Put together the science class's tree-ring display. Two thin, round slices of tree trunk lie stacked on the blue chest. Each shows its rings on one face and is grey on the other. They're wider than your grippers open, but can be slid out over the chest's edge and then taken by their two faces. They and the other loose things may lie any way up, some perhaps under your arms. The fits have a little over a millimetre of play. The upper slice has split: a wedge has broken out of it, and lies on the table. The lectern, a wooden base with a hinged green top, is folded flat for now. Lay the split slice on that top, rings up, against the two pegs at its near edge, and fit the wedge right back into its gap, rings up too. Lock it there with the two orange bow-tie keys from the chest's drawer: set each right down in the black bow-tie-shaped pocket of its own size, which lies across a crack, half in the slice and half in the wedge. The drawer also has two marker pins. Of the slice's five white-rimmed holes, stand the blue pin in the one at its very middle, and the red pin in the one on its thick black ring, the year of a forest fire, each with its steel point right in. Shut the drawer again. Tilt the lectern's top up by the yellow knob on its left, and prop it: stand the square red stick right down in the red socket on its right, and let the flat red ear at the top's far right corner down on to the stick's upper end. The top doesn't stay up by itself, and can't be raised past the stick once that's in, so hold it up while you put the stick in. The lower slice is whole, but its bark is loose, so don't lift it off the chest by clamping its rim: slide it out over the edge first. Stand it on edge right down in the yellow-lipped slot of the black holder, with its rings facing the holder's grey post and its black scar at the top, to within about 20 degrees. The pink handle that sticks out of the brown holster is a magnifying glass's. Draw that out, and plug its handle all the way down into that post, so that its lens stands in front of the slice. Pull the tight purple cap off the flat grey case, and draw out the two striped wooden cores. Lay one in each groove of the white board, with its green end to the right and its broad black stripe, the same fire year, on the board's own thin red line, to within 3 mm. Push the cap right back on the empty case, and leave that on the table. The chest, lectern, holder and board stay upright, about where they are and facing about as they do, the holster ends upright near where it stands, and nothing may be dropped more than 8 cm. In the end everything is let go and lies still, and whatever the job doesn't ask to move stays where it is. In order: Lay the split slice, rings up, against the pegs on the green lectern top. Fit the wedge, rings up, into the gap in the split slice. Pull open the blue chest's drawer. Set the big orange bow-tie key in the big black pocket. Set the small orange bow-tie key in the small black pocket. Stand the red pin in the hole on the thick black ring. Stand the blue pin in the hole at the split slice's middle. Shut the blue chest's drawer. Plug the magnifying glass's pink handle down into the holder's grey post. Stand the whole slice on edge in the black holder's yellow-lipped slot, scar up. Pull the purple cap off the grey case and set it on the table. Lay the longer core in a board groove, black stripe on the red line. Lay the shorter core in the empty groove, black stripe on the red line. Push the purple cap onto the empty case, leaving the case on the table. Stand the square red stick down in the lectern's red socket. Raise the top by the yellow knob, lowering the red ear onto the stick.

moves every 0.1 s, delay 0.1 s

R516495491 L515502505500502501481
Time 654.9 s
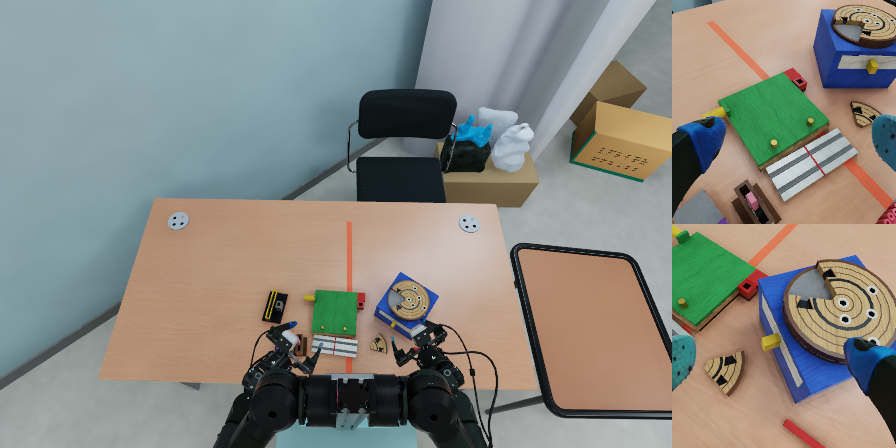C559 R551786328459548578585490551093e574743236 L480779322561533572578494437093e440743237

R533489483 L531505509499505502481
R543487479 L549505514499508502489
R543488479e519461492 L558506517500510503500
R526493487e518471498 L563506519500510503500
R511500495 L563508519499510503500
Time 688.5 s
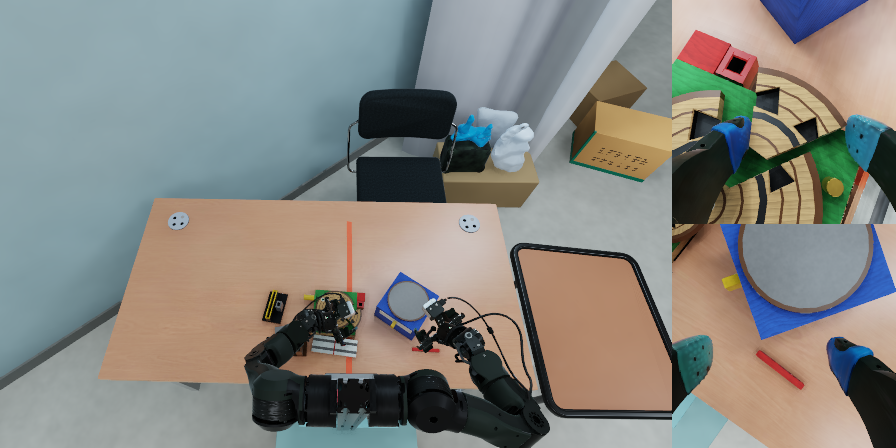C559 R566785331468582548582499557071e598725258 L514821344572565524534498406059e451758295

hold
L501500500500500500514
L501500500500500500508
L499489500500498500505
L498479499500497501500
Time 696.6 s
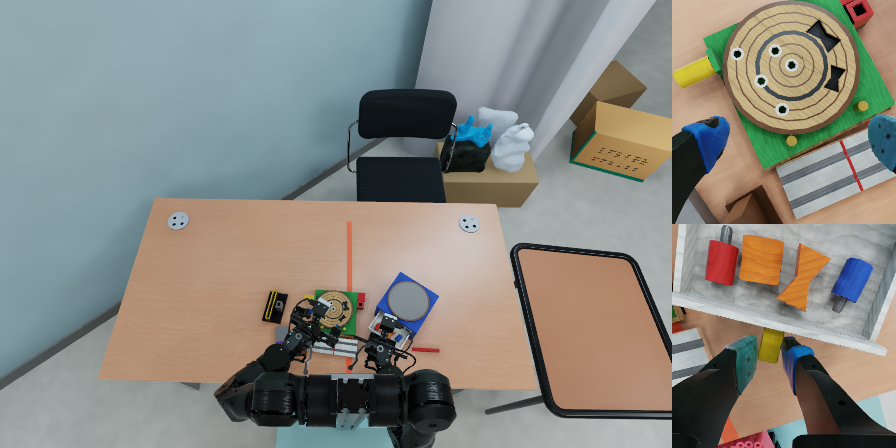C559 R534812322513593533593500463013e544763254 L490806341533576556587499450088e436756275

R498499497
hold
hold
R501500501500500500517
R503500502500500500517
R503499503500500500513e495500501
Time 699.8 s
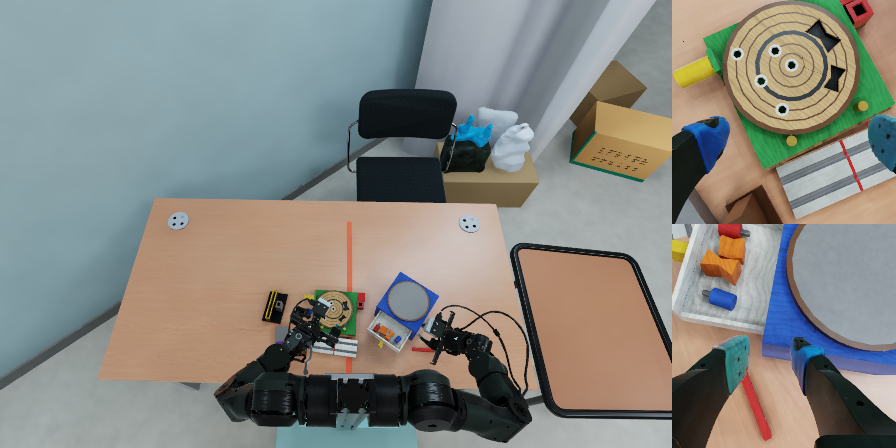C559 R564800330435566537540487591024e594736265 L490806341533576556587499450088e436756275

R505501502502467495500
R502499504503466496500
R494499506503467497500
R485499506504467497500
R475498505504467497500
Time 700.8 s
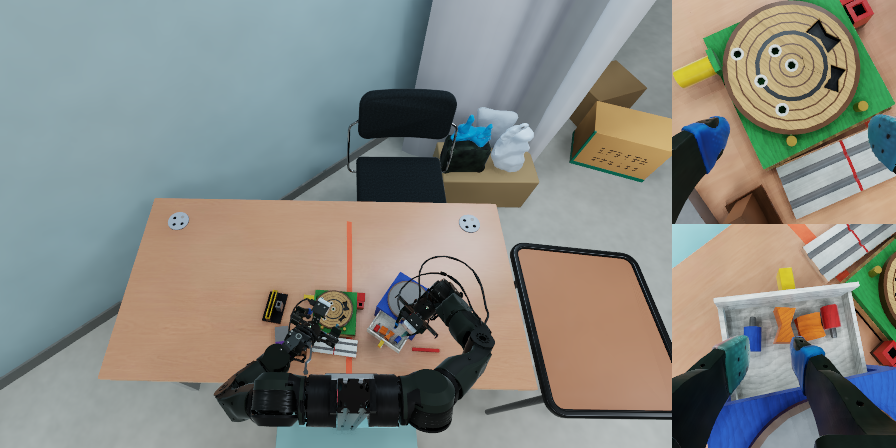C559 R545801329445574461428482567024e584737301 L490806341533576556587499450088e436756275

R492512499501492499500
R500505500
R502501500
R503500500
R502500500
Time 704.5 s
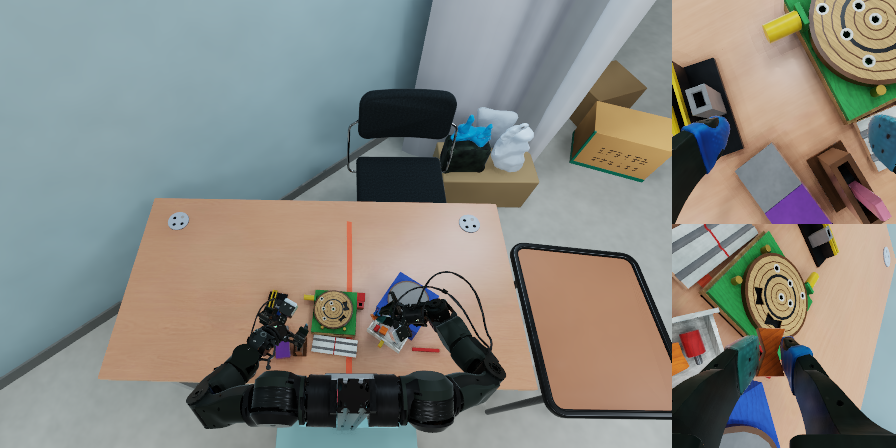C559 R528791339416552516465426557012e588744284 L465807341533575557586500450088e424744270

R481504511505528518490e490518478
R483505510502529516490
R484504510497530515490
R485502511493530515490
R485502510491529514490
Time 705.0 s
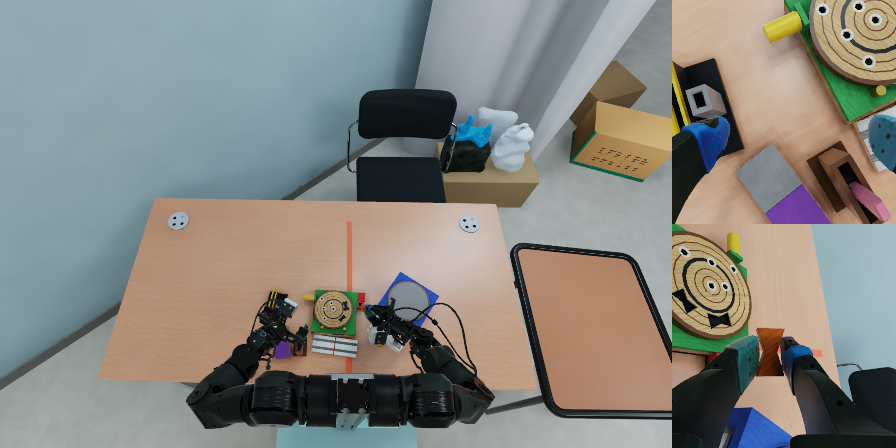C559 R520793346426529561518421558012e581753273 L465807341533575557586500450088e424744270

R486503510490529513490
R486505510487529513490
R487508510485529512490
R487512511483527511490
R487515512481525511490
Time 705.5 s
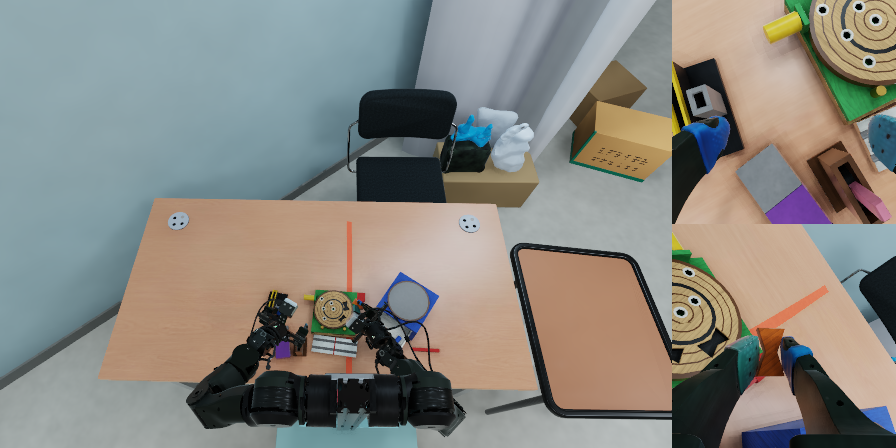C559 R514797352460534585562442552012e565762268 L465807341533575557586500450088e424744270

R489519511478523510490
R490520511477523510490
R489520511477523510490
R487522510477522510490
R490524509483517507490e479497528
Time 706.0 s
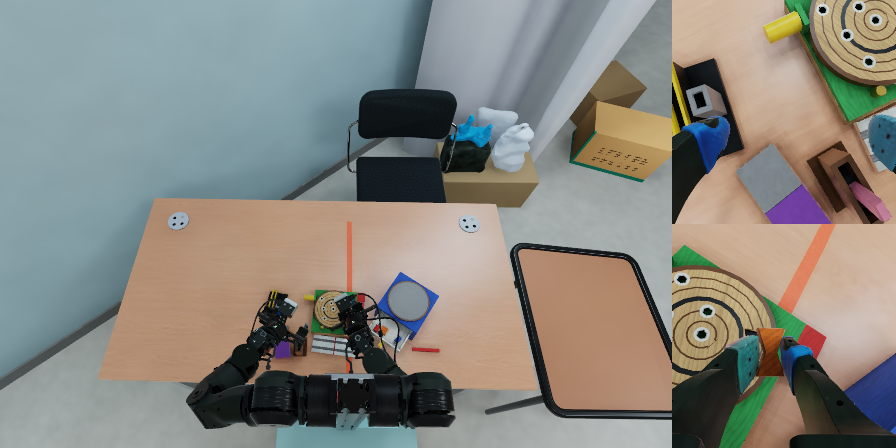C559 R508808356487564576589475537012e546766272 L465807341533575557586500450088e424744270

R493527507488511504490e489496527
R499518504494504500490
R499506501
R500499502
R499498502
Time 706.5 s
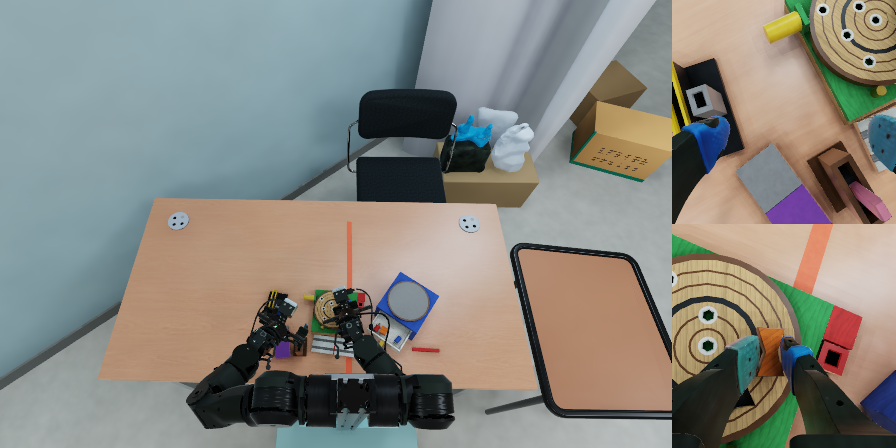C559 R506816357492574567595484528012e540765280 L465807341533575557586500450088e424744270

R499498501
R499499501
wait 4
R501501501
R501502501
R501502500
R500503500e509499508
R499503500e511499510
R502503501
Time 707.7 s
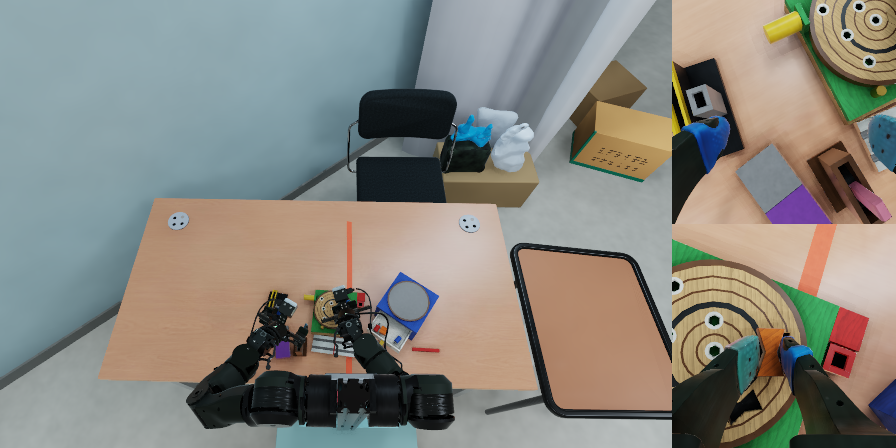C559 R505816358492574567595487527012e540765282 L465807341533575557586500450088e424744270

R503502500
R502502499
R502501499
R502501499
R502501499
hold
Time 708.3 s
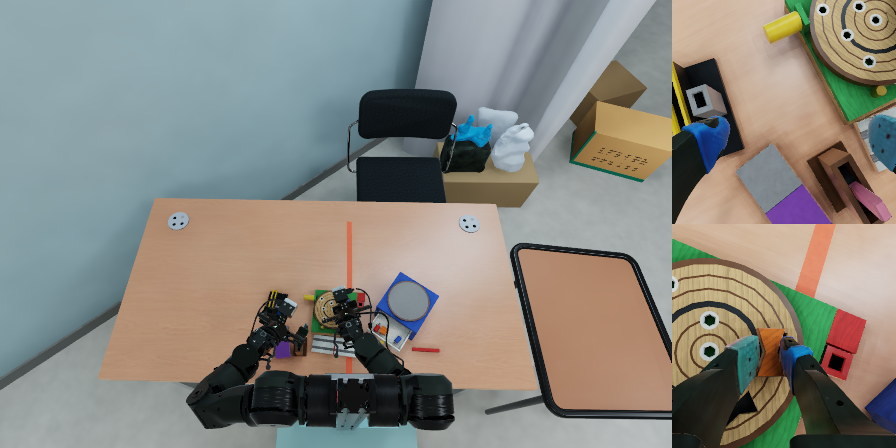C559 R506817358492574567595485528012e542764283 L465807341533575557586500450088e424744270

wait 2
R501501499
R501501497499500500490
R501501497
R501501498
Re507499504
Re506499504
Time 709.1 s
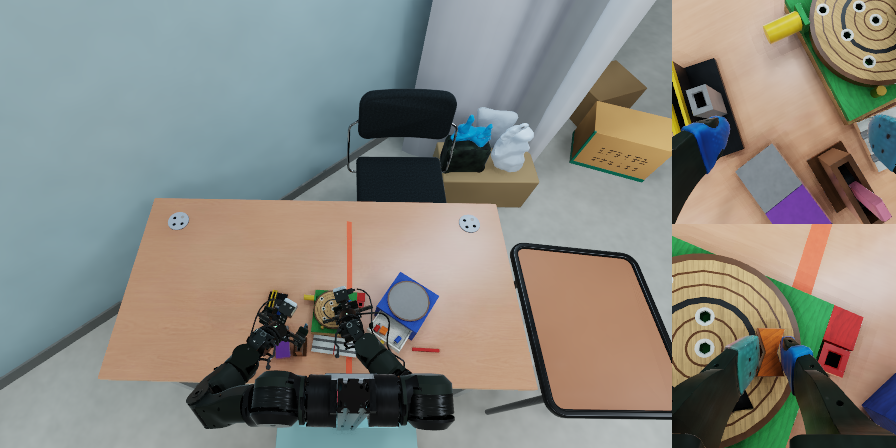C559 R507817357493574566595485527012e543765283 L465807341533575557586500450088e424744270

hold
hold
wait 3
R498500500
R496500501
R497500502
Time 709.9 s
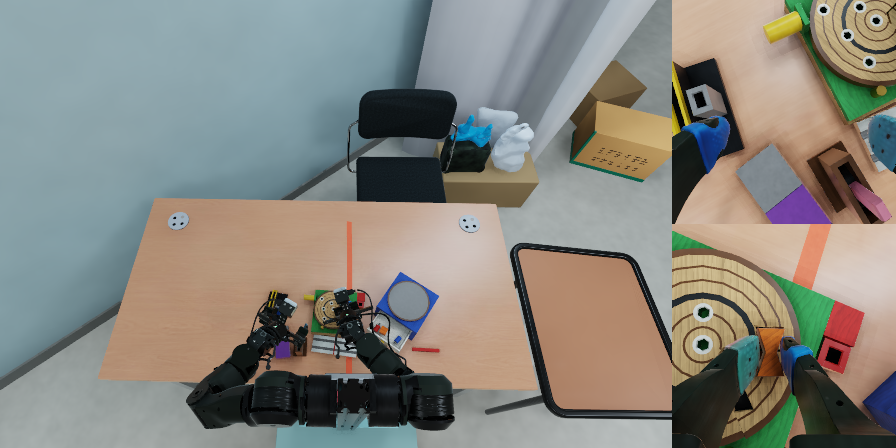C559 R507818357493575566595485528012e544764284 L465807341533575557586500450088e424744270

R497500502
R498500501
R498500500e503499504
Re504499503
R498500500
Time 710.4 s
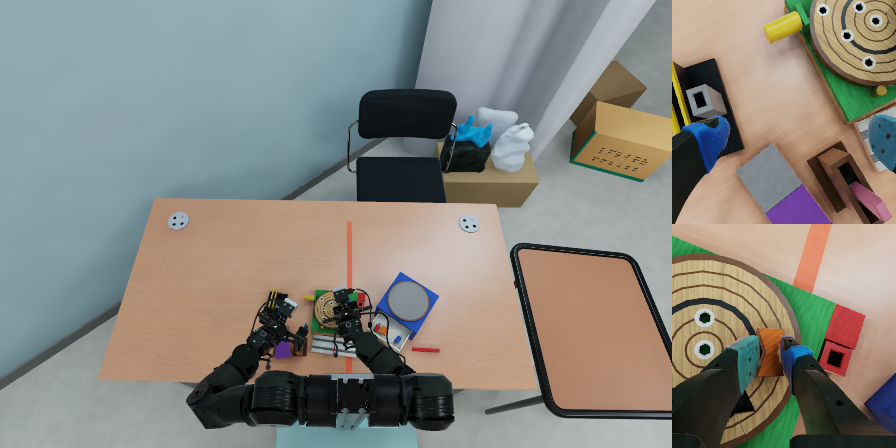C559 R506817358493575566595485527012e544764285 L465807341533575557586500450088e424744270

hold
hold
R497502499500499501514
R496504500500499502509
R497504499499499501506
R499502499
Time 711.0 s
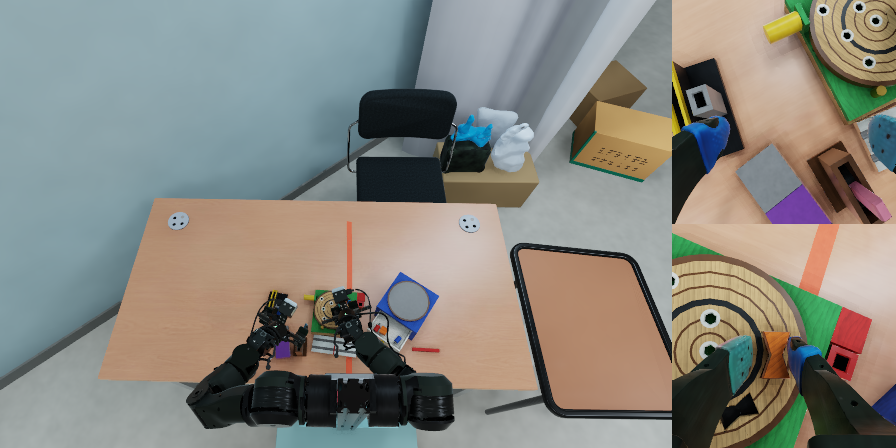C559 R505818358491574567595486529021e545764285 L465807341533575557586500450088e424744270

R502489495
R505477491499500499500
R517468486494492498507
R529468480488484498507
R539470480486480497505
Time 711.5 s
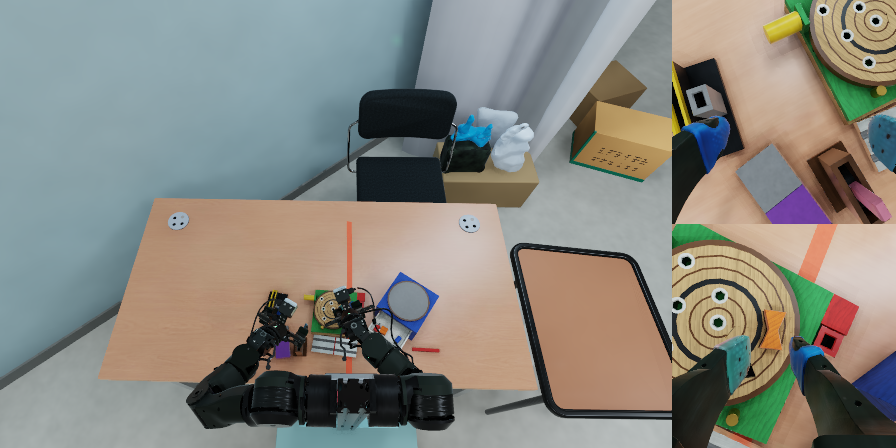C559 R509810352487581558591487538025e552764284 L465807341533575557586500450088e424744270

R539473478484478496500
R540480479484478495500
R541486479484478496500
R543495477484479495500
R544500478484479494500
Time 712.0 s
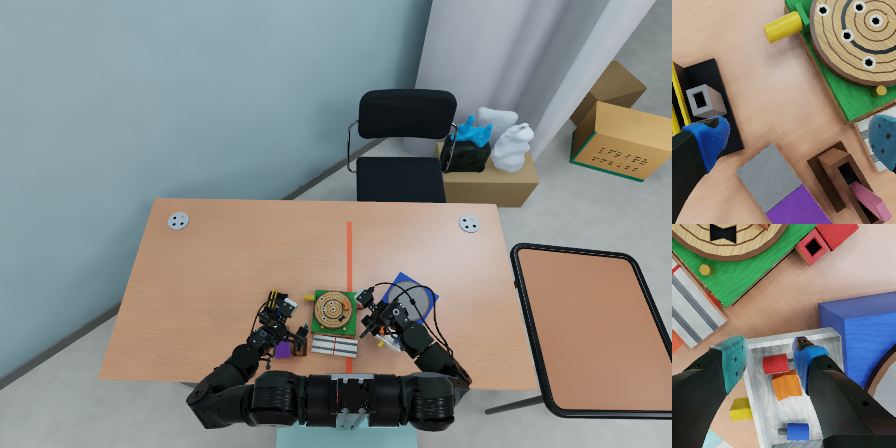C559 R528803339476595521567501574027e573756286 L465807341533575557586500450088e424744270

R531510483487485495500e520482508
R522518490491491496500e512487508
R511514493495495498500
R505505498
hold
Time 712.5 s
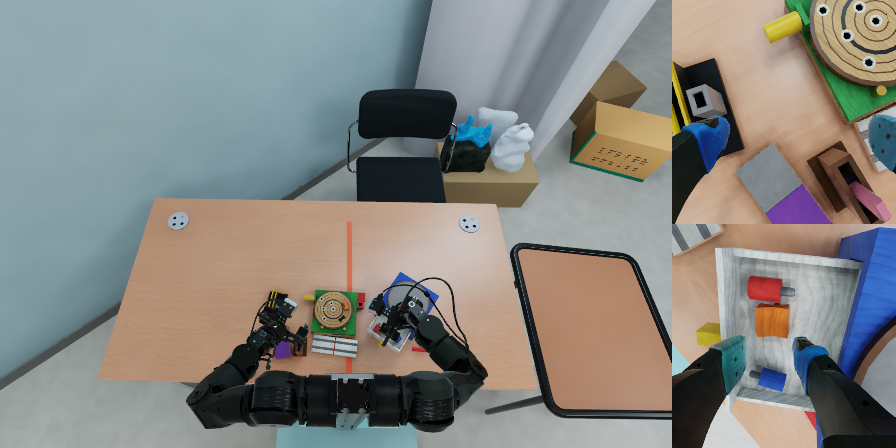C559 R539807332478598500550511586027e580750288 L465807341533575557586500450088e424744270

hold
R502500499
R502500499
hold
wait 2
R499505499
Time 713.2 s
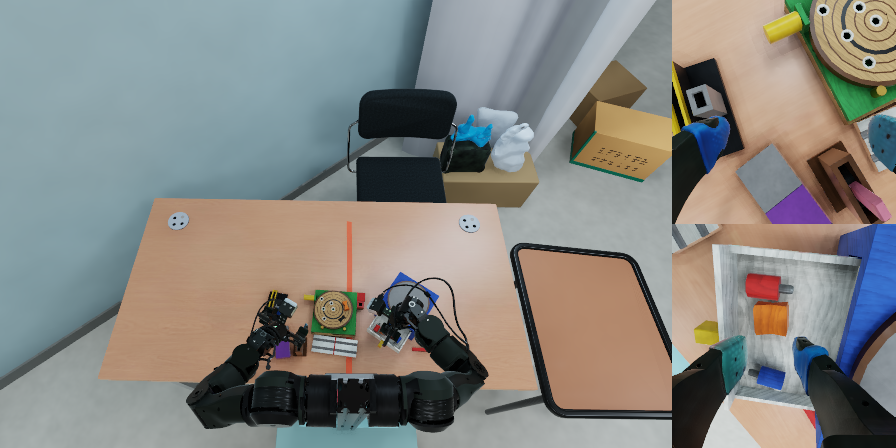C559 R540807332479598500550511586027e581750288 L465807341533575557586500450088e424744270

R498508499
R498509498
R497509497
R497508497e501498504
R498508498e501497505
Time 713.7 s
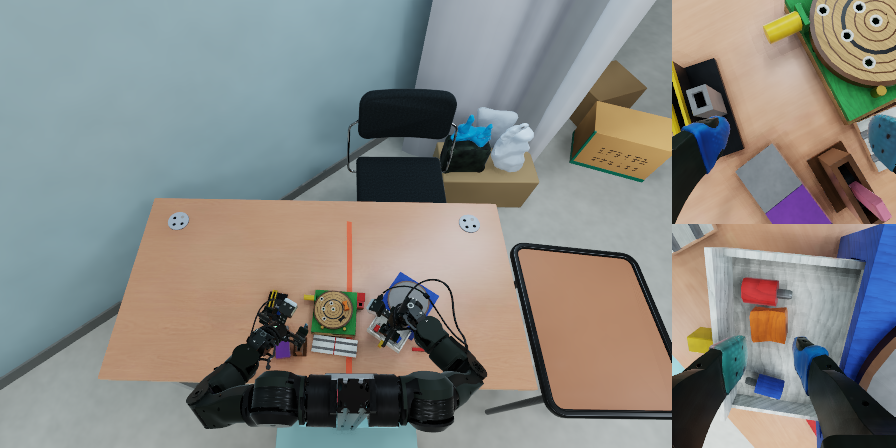C559 R539810332479598500551511586027e580751288 L465807341533575557586500450088e424744270

R500508500
R502506501
R500503499
R500501500
R500501500500499500472
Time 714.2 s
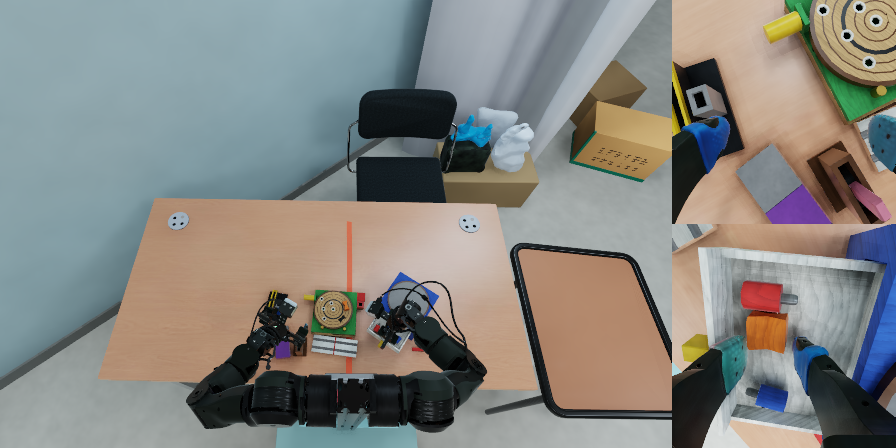C559 R539812331479598500551511585027e580750289 L465807341533575557586500450088e424744270

R500501500500499500472
R500501500500500500478
R499501500500500500478
R499501500500500500478
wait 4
R500484500 L515493498495502493460
R500469500501500501490 L531485496490504486460
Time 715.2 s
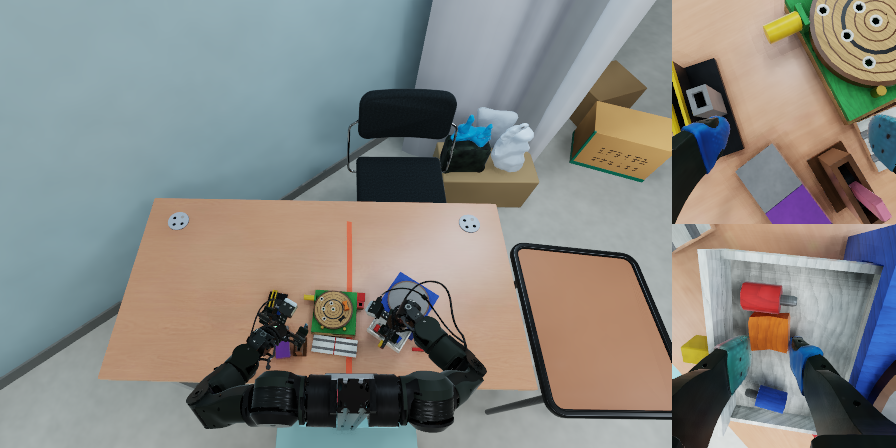C559 R539812331479598499551511586022e581750288 L466807340535576555586497450081e424744271

R484458502511500512490 L545477496487506480460
R471455503520501521490 L553472495484506476467
R462466496521500525490 L555472492483507475479
R462477494522499525490 L554473492483507475492
R467490494518500522490 L553474492482506475500
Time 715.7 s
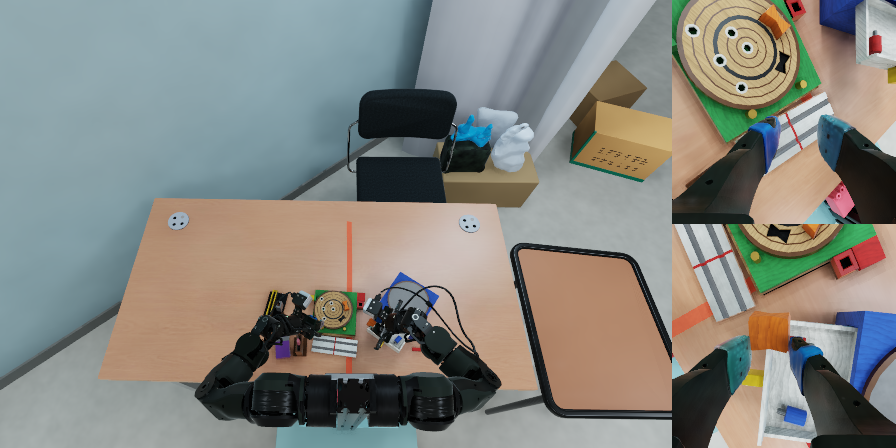C559 R525795333451584524549503587022e586747281 L490796335568568527570450450022e428749276

R471498493514500519490 L551475493482506476500e532527511
R485502495507501510490 L544487495487505483500e535527506
R496503496 L536496500492501489500
L517502499496500496500
L505501501
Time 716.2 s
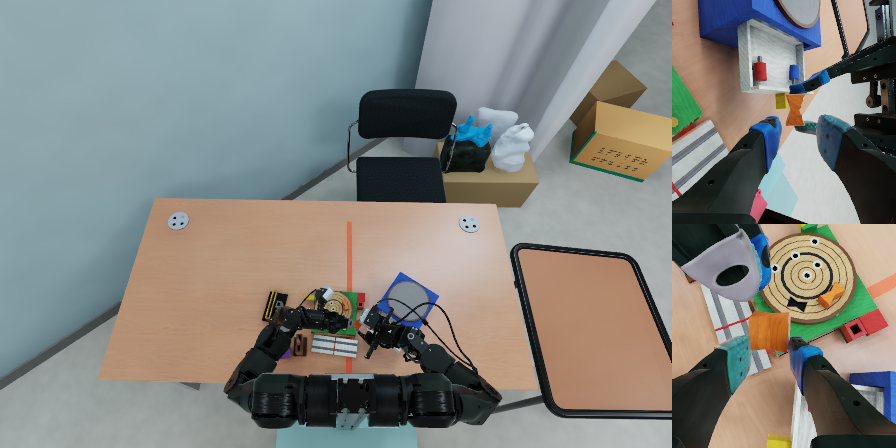C559 R516793331435566537549499587022e586749273 L511787332588547508546420460022e441758281

hold
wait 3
L503503500
L505504501
L507504501500501500500
L505503501e516509496
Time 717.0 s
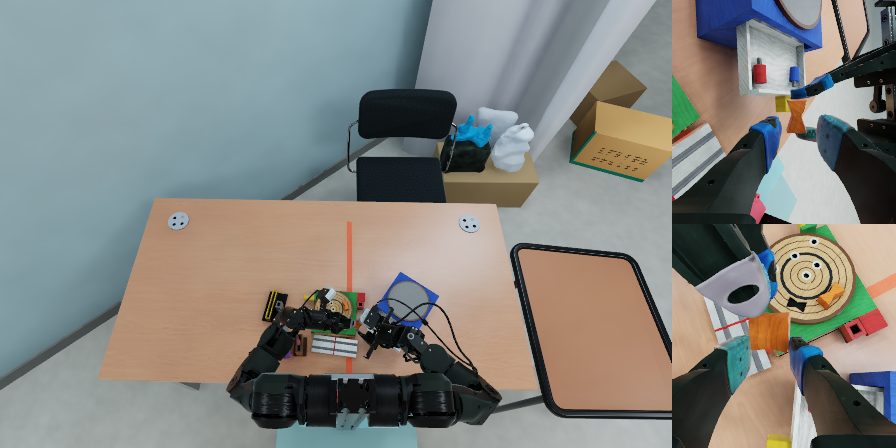C559 R516793331435566538549499587022e586749273 L513789332588547507546420461022e443759281

L506503501e519511493
L507501502
L504503499
L502501500
Le506503497
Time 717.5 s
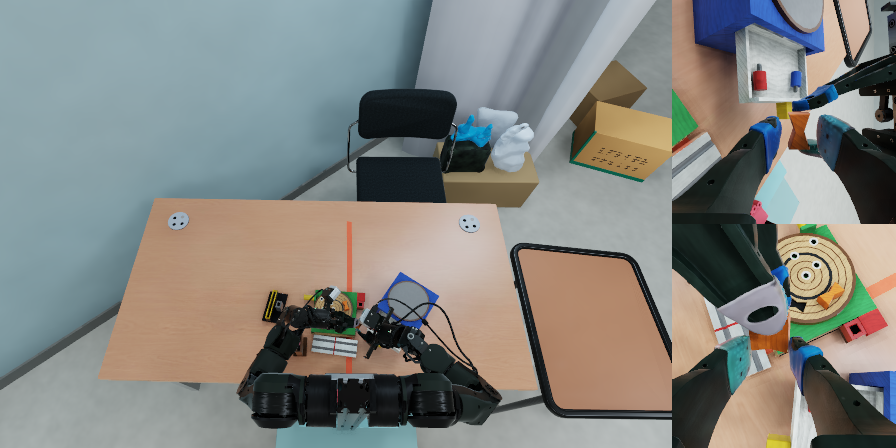C559 R516793331435566538549499587022e586749273 L515790333588548507546421460022e448762281

L501500499500500500479e505503497
L501500499500500500479
L500500499500500500491
L500500499500500500491
L500500499500500500491
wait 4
R500499500500500500514
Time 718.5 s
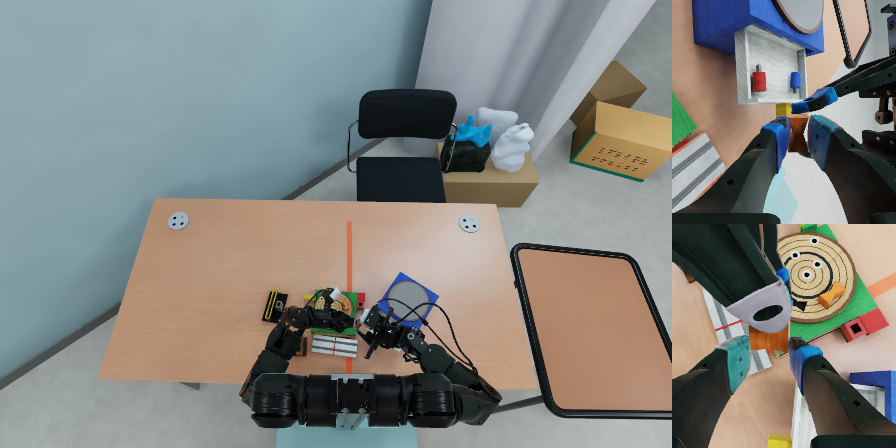C559 R516793331435566537549499587022e586749273 L516790333588548508546421460010e450763280

R500499500500500500509
R511490496501498499506
R521481491501496499500 L500499502e509504497
R528492495506485495490 L500499502e510504496
R526505500509475491490 L502498501
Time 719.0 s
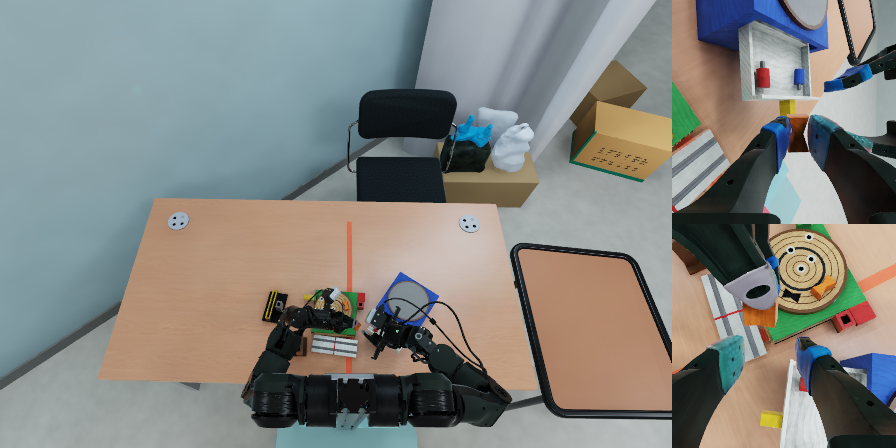C559 R521789329434566535544496590028e590744273 L515791333587549507547421460010e451763280

R530513505509473489494
R530513507510473490500
R527514507509473490500 L496506505505502507491
R523514506508474490500e506477532 L493512510511503514491e504500505
R517513507510473489500 L491518514515505520491e503500508
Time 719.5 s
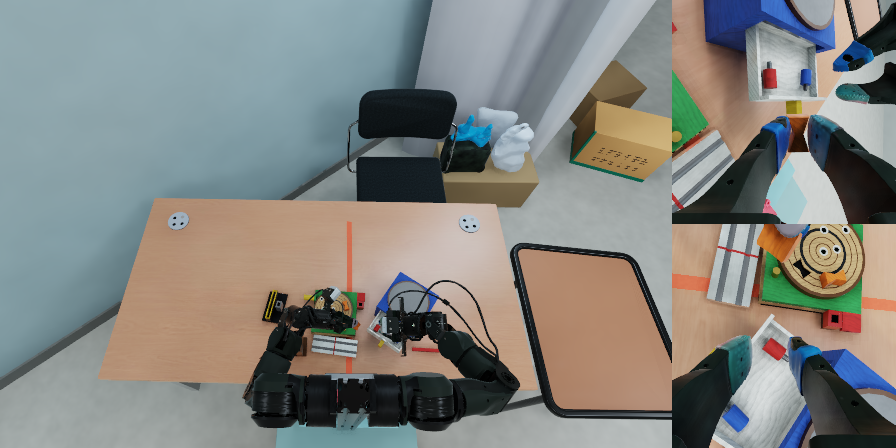C559 R533794331432572514494475597021e593738280 L514793334584554509552426457010e452764280

R510512507510473489500 L492520516517507523491
R500511507509473491500 L492521516518507524491
R495511507510473491500 L492522515518507525491
R494511508510473491500 L492523515517507525491
R494511507510472491500 L492522516517507524491
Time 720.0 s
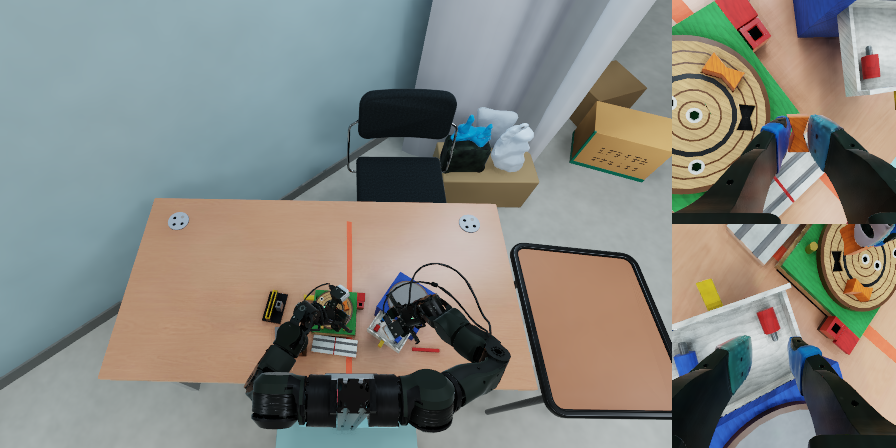C559 R535800334443582497444463574021e590735293 L508805342555580522568472433010e452763284

R495516505507480494500 L494525512512505518491
R495522502503489496500e485516507 L496527507507503512491
R499516500501495497500e491514500 L498518503503501506491
R498506498 L499506501
hold
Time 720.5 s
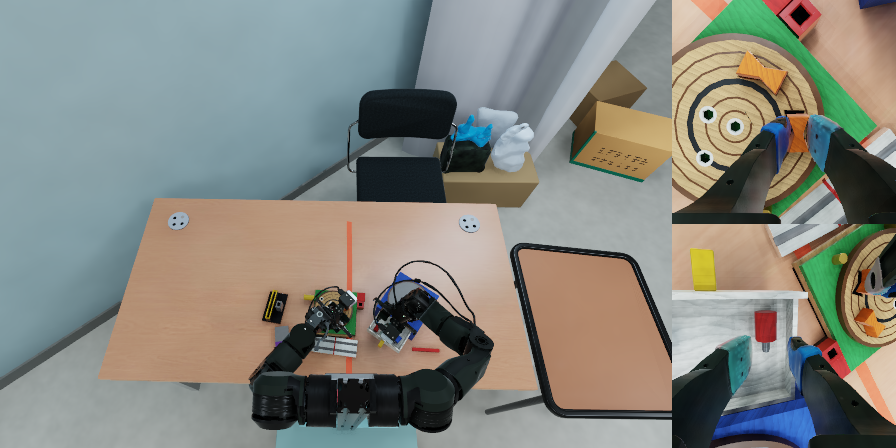C559 R533807336451587491424463553021e584738299 L506816346537587532567499426010e455763287

L501499502
L501499502
L501499501
hold
hold
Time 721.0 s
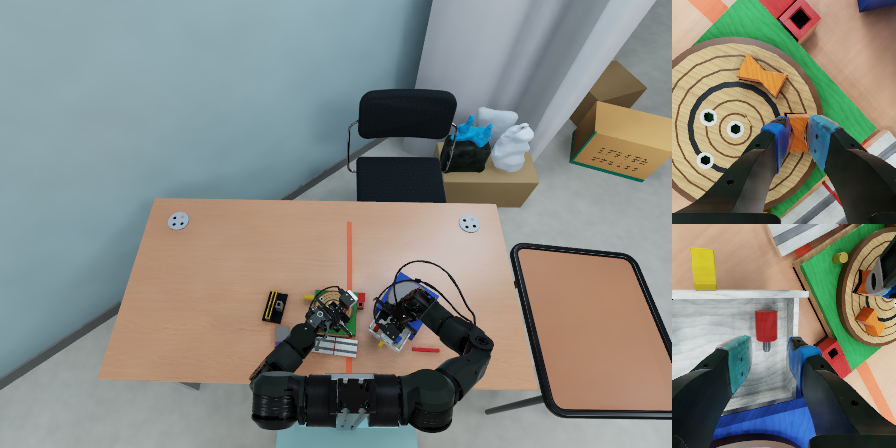C559 R533807336451587491424463553021e584738299 L506816346537587533567499426010e455763287

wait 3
L499502499
L497505498
L497505498
L498504499
L499503500
L499503500
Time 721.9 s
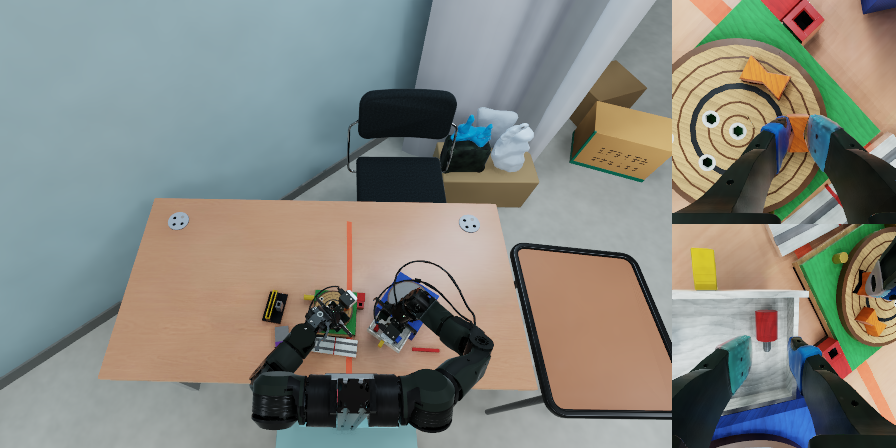C559 R533807336451587491424463553021e584738299 L506816347537586534568500426010e455763287

L500503499
L500502499
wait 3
L499500499
L498500498500501501491
L499500497
L499501497
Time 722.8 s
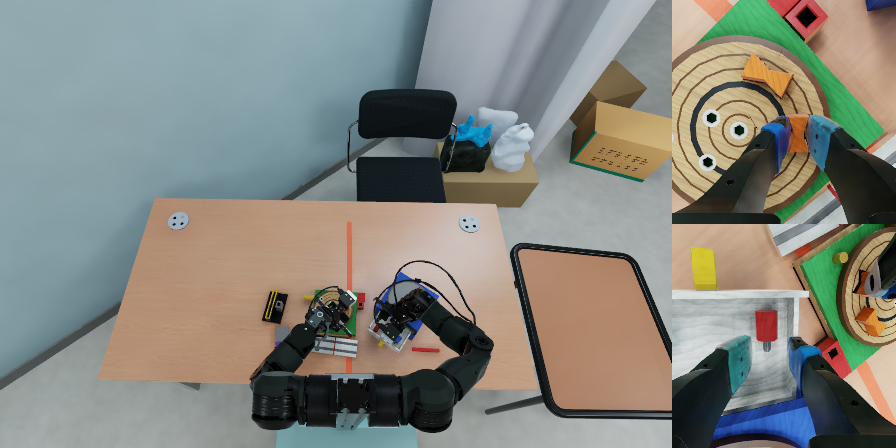C559 R533807336451587491424463553021e584738299 L505817347537586534567500426010e455763287

L499501498
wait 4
L499501499
L500502499
L499502499
hold
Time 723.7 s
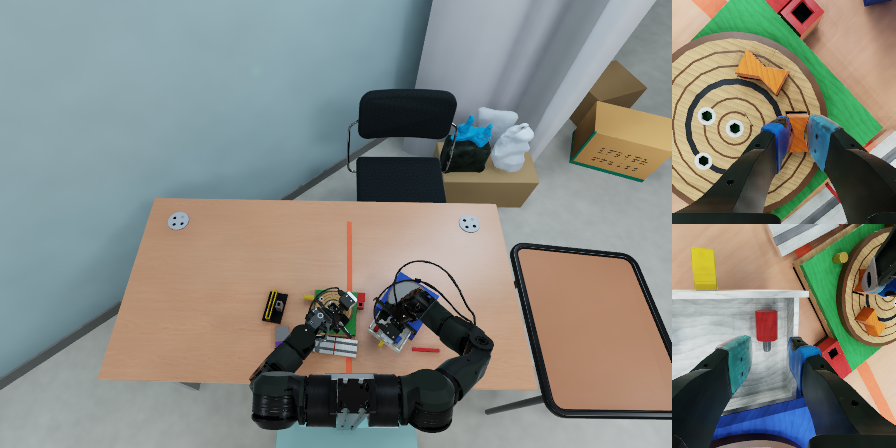C559 R533807336451587491424463553021e584738299 L505817346537587534567501426010e455763286

hold
hold
L500500502
L500499504
L500498504
L499500501
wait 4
L499496501
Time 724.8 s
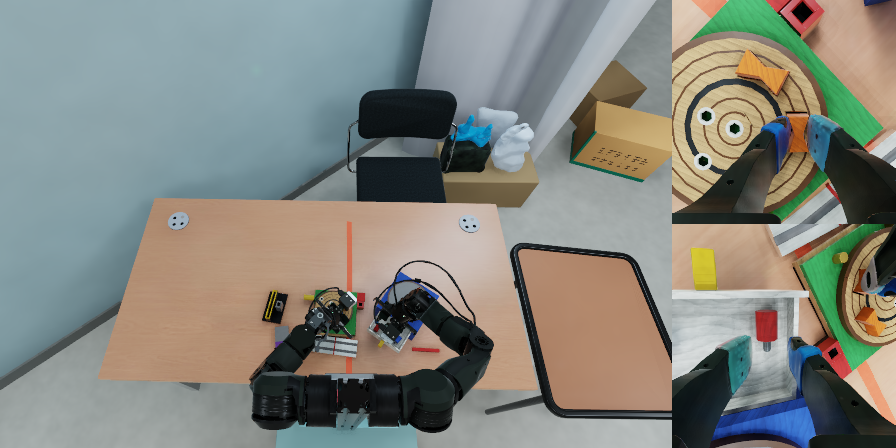C559 R533807336451587491424463553021e584738299 L505818346537587534567500426010e455763287

L498491501
L500490502500499499491
L501491504
L503497503
L503501502
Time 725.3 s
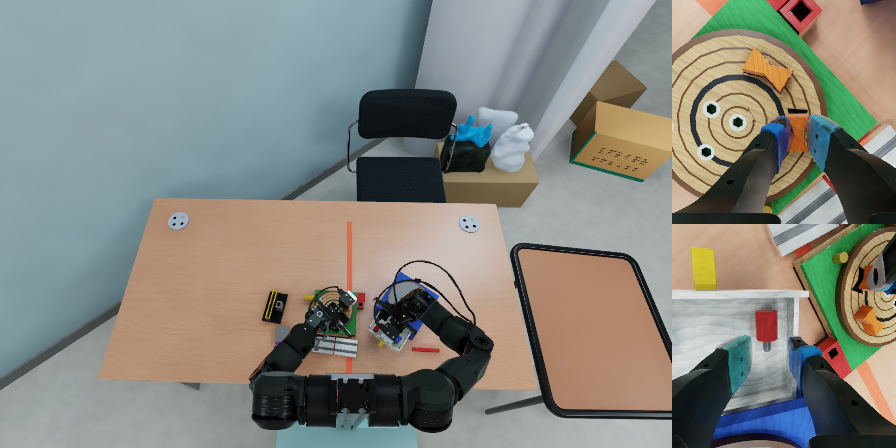C559 R533807336451587491424463553021e584738299 L505816346536588532567499426010e454763287

L503502501
L502501501
L503499501
L502498501
L502498501
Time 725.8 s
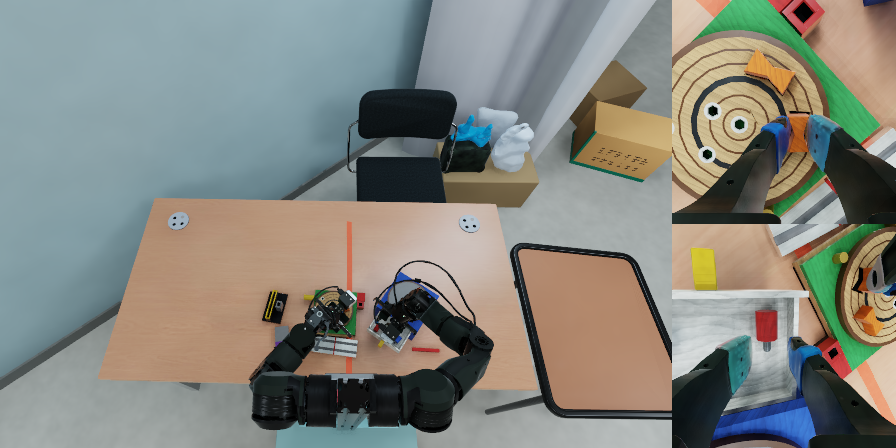C559 R533807336451587491424463553021e584738299 L505816346536587532567499426010e455763287

L502498502
L502499502
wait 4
L498502499501504500491
L497504498502507500491
L496504498501505500491
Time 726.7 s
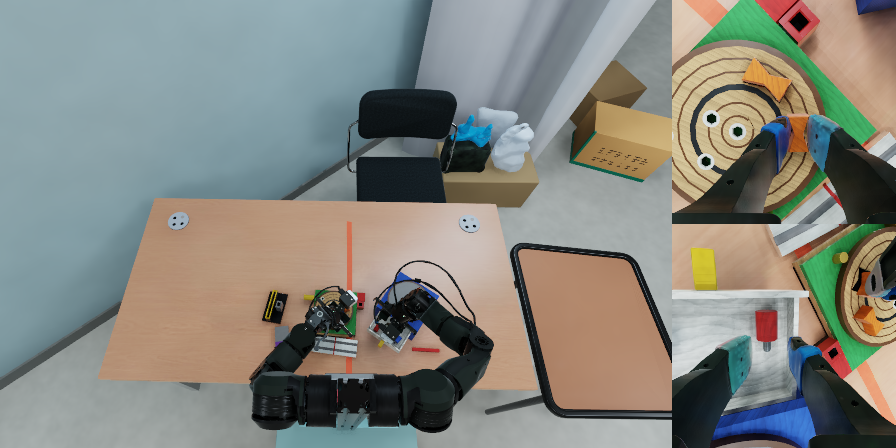C559 R533807336451587491424463553021e584738299 L506816346539586533565500424010e455763287

L498504498
L500503499
L500503499
L500502499
L499503498
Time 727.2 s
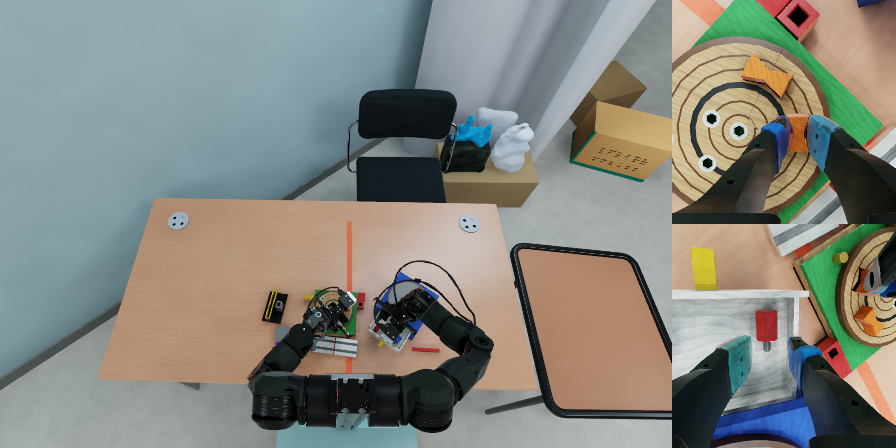C559 R533807336451587491424463553021e584738299 L505817346540586533564500423010e454763287

L499502498
L499502498
L499502499
L499502499
L499502499
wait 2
